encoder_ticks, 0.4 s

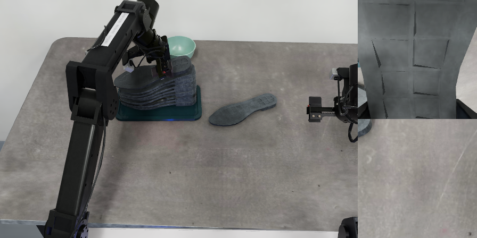R joints -2 65 50 -31 -3 1, 329 -312 161, 64 -1 -77, -2 -100 -1, 87. L joints -15 138 142 -69 19 -116, 522 107 147, 28 -40 -87, 96 17 23, 53. Camera -318 63 822, 68 1 -73, 2 -100 0
2029,2789,2615,1694,2013,2062,87,1875,3624,3669,1261,2264,727,53

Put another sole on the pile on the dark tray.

2029,2789,2615,1694,2013,2062,87,1875,3631,3669,1276,2269,730,13
